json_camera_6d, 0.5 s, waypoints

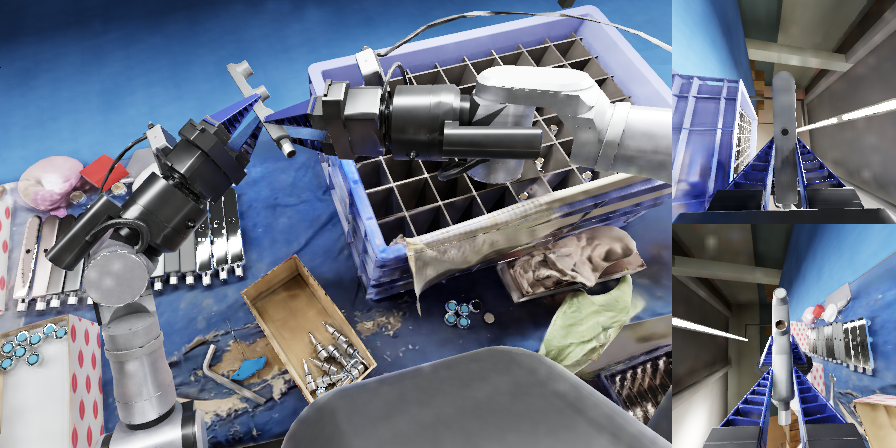R -82 -133 517, -95 -13 27, 21 37 91, 29. L -109 -165 536, 56 -80 20, -21 -36 -91, 29. Camera 744, 0 -43 -90
{"right": {"position": [-0.082, -0.133, 0.517], "rotation": [0.217, -0.922, 0.322, 0.211, 0.366, 0.906], "gripper": 0.029}, "left": {"position": [-0.109, -0.165, 0.536], "rotation": [-0.801, -0.470, 0.370, -0.206, -0.364, -0.908], "gripper": 0.029}}

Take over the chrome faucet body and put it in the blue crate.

{"right": {"position": [-0.082, -0.132, 0.517], "rotation": [0.211, -0.923, 0.323, 0.212, 0.366, 0.906], "gripper": 0.000}, "left": {"position": [-0.110, -0.165, 0.536], "rotation": [-0.801, -0.473, 0.368, -0.202, -0.365, -0.909], "gripper": 0.069}}
